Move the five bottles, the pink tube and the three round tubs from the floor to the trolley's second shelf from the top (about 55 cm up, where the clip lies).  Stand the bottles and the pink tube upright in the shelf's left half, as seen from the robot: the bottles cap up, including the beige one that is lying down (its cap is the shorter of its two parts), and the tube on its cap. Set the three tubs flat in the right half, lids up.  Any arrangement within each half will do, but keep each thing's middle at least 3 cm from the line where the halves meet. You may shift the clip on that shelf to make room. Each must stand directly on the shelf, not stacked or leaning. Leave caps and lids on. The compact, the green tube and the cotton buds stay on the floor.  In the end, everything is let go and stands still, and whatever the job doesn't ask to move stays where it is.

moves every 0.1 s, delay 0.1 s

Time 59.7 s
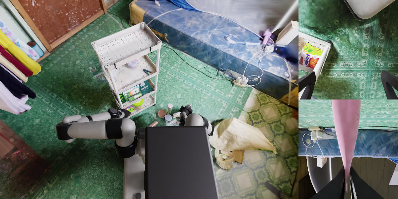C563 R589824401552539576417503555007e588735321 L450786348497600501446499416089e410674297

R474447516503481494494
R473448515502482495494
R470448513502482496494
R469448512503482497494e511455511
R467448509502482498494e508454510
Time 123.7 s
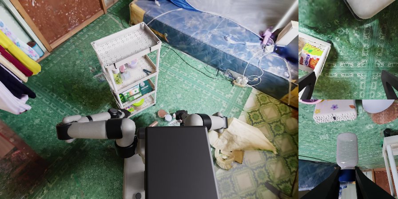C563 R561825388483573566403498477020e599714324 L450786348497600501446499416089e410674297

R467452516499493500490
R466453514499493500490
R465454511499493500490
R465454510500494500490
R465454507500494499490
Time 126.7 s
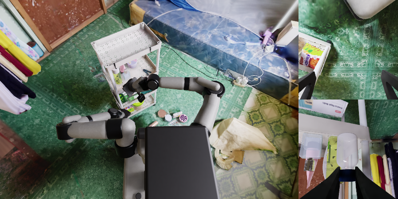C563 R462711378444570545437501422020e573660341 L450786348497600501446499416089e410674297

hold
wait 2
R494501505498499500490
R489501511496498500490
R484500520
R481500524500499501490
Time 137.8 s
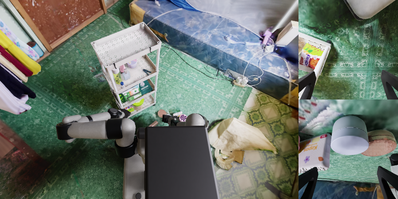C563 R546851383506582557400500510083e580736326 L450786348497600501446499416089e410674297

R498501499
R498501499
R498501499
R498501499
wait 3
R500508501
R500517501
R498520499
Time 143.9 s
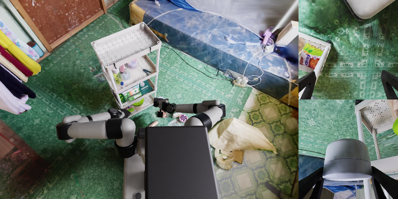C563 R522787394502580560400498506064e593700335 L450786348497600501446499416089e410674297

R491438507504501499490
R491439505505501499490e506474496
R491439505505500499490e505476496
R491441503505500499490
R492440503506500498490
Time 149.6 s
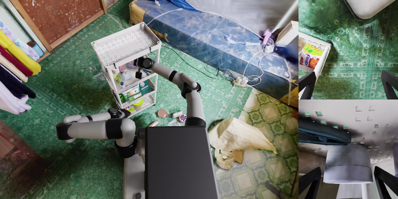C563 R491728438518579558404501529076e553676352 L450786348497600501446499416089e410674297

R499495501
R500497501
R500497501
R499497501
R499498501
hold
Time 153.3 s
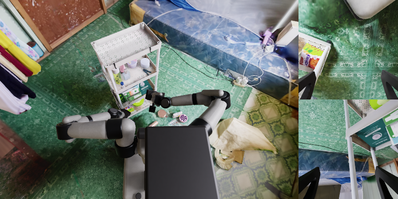C563 R510755388504581558402492518077e587675338 L450786348497600501446499416089e410674297

R498539493494504504500
R496527492495502503500
R495525493496502503500
R496530494495504504500
R496539492494505504500
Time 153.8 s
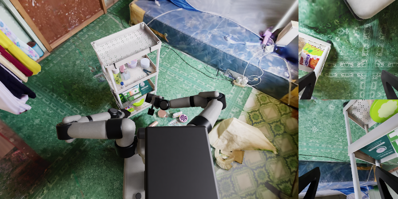C563 R510769386504586551404490525077e586684340 L450786348497600501446499416089e410674297

R496527493496503503500
R495526492496502503492
R495531493496504504492
R495539491495505504495
R494526492496503503500
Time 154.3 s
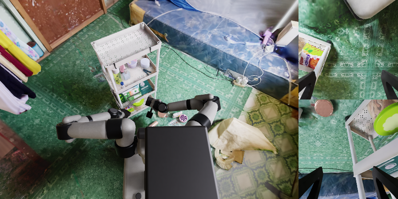C563 R509784384504589544406488533069e583696342 L450786348497600501446499416089e410674297

R494525492496503503496e497524498
R494530493496505504500e496528497
R495540489495506504500
R495527490497503503500
R494524492497504503495
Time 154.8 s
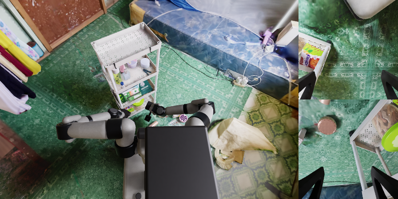C563 R508800380503593537410487542066e581708341 L450786348497600501446499416089e410674297

R494528494497506504495
R494537489495506504500
R495526489496503503500
R494524490497504503500
R493528492497506504500
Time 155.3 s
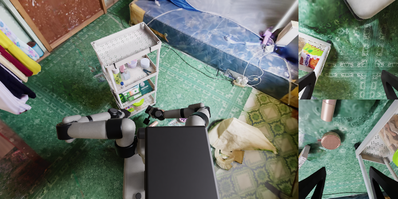C563 R506813377502595532414486549061e578719339 L450786348497600501446499416089e410674297

R493537487495508504500
R495527487496505503500
R494524489497505503500
R494528490497506503500
R495536486495508503500
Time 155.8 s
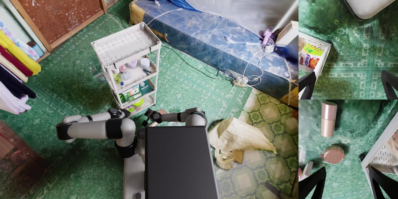C563 R505826374501596527420485559061e573728335 L450786348497600501446499416089e410674297

R495526485496505503500
R494523487497505504500e493519488
R494525489497506504500
R496529486496506503500
R495523485497504502500
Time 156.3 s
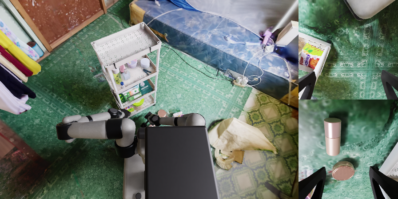C563 R504840369500598520429486569061e568737330 L450786348497600501446499416089e410674297

R494516491498503502500
R494512494499503502500
R496511495499502502500
R497510494499502502500
R497508495
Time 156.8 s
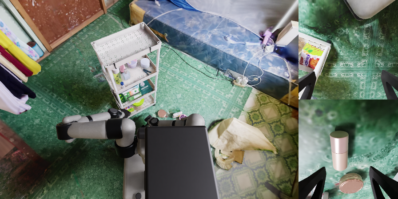C563 R504848365500599517433488573061e565742327 L450786348497600501446499416089e410674297

R497506496500501501500
R496506496499501502500
R497506496
R498506497500501501500
R498504497
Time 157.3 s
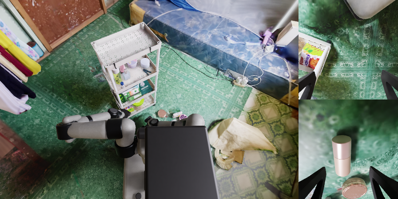C563 R504851364499599515435488575061e563743326 L450786348497600501446499416089e410674297

R497502498
R498500500
R497500500
R497500499
R498500499
hold
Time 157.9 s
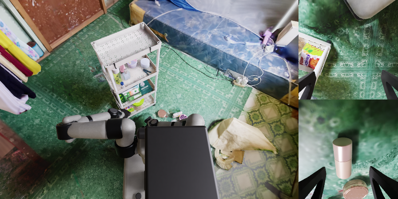C563 R503852363499599515435488575061e563744326 L450786348497600501446499416089e410674297

hold
hold
R501508501
R503517503502499500500
R503520501
R499519498
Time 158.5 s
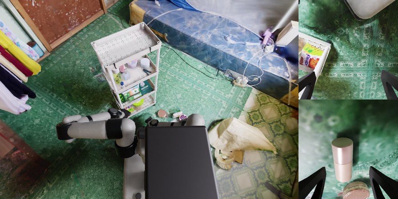C563 R505856364499599517435487575061e560745325 L450786348497600501446499416089e410674297

R497516499
R497514501
R497513501
R497511500
R497506500
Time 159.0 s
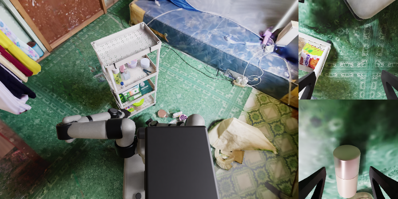C563 R505864364499599517435486575061e553747324 L450786348497600501446499416089e410674297

R497505500
R499505501
R499505500
R498505500
R497506500499500501500
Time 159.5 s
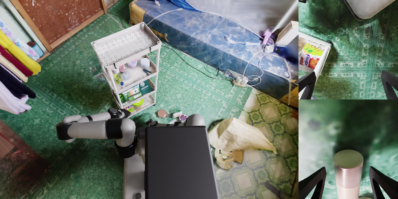C563 R505868364498599517435486575061e548748324 L450786348497600501446499416089e410674297

R497506499
R497503499
R497501499
R498500501
hold
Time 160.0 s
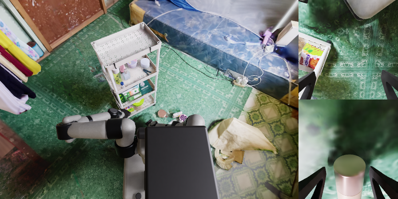C563 R505870364498599516435487575061e545748324 L450786348497600501446499416089e410674297

hold
hold
hold
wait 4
R505500501499501499480
R509499502499502497480
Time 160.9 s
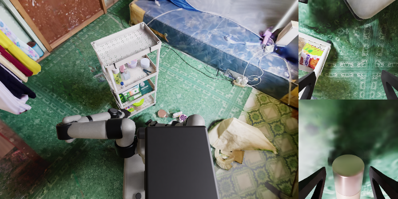C563 R505870364498599516435486575055e544748324 L450786348497600501446499416089e410674297

R508499501499502498480
R506500501499501498491
R506501500499501499492
R505500500499501499493
R503500500499500499493
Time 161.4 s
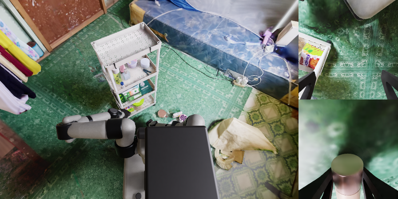C563 R505869364499599516436487576038e545748324 L450786348497600501446499416089e410674297

R503497500499500499463
R502493501
R503490500
R505490501
R505490500
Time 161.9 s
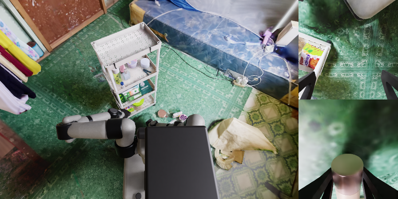C563 R505866364499599515435488575037e549747324 L450786348497600501446499416089e410674297

R505489500
R501488501498501503490
R500487502497501505490
R502485503497502506490
R501484503497502507490
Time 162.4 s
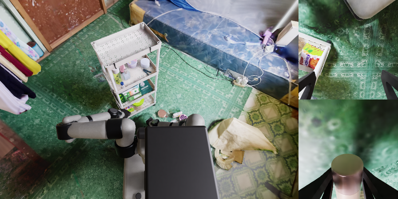C563 R505860365494599513437486577037e558746325 L450786348497600501446499416089e410674297

R501480505497502509490
R501475508497503510490
R500467512498505513490
R499461515499506515490
R499453514499506517490
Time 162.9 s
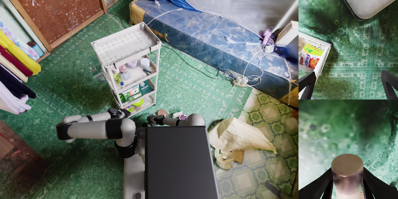C563 R502847367475597508445479581037e571741326 L450786348497600501446499416089e410674297

R499448511498507518490
R498445510498507518490
R498445509498507518490
R496443508498507518490e529487487
R496443508498508517490e526488486
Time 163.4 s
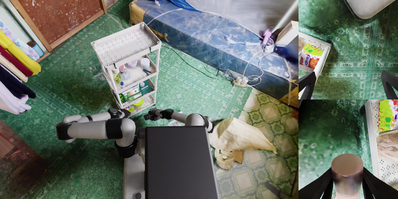C563 R499820372447584508463469587037e588733324 L450786348497600501446499416089e410674297

R494444505497508517490
R493446500496507517490
R493444504497508517490
R493443507498509516490
R492442507498509516490
